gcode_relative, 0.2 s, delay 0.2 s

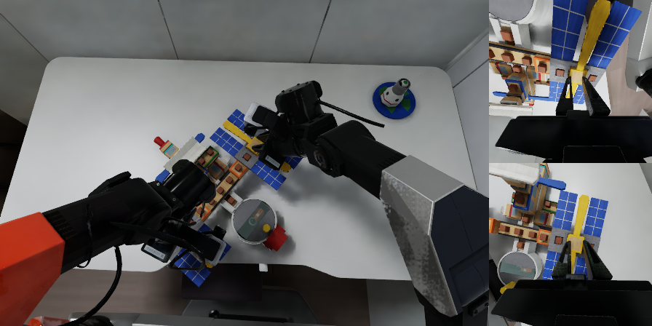R 422 10 113, 27 55 -79, 93 -37 6, 20. L 213 162 108, -4 1 -100, -93 37 4, 19. Camera 178 23 690, 32 2 -95, 8 -100 0

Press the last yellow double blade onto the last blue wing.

T1 G91 G1 X-0.1 Y0.2 Z-0.5 A1.1 B2.7 C0.3 S19.2
T2 G91 G1 X-0.9 Y1.0 Z-0.3 A-1.2 B-2.6 C-0.4 S19.1
